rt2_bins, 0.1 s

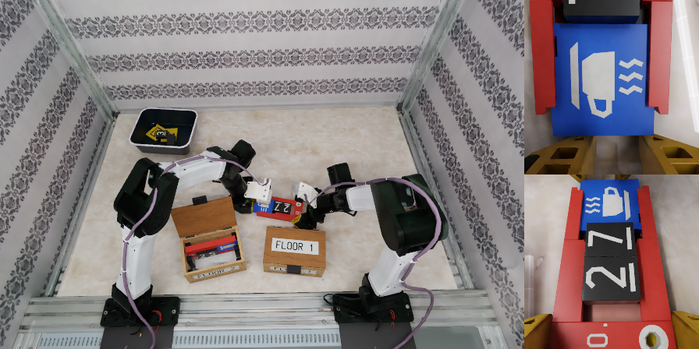R 286 -127 17, 16 75 -64, 98 -21 0, 70. L 309 16 13, -9 -34 -94, -98 21 2, 24. Camera -167 -41 893, 56 2 -83, -1 -100 -3

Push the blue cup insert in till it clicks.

0 128 128 128 128 128 128 94 128 128 128 128 128 128 189
